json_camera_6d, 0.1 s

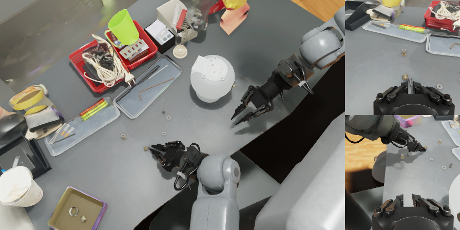R 192 15 957, -59 62 52, -55 -78 31, 21. L -63 105 995, -65 -14 75, 53 -79 31, 12. Camera 973, 0 -37 -93
{"right": {"position": [0.192, 0.015, 0.957], "rotation": [-0.593, 0.101, -0.799, -0.546, -0.780, 0.306], "gripper": 0.021}, "left": {"position": [-0.063, 0.105, 0.995], "rotation": [-0.549, -0.594, -0.587, 0.526, -0.792, 0.310], "gripper": 0.012}}

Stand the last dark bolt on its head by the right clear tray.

{"right": {"position": [0.192, 0.015, 0.957], "rotation": [-0.592, 0.102, -0.799, -0.547, -0.779, 0.307], "gripper": 0.021}, "left": {"position": [-0.063, 0.105, 0.996], "rotation": [-0.550, -0.594, -0.587, 0.525, -0.793, 0.309], "gripper": 0.000}}
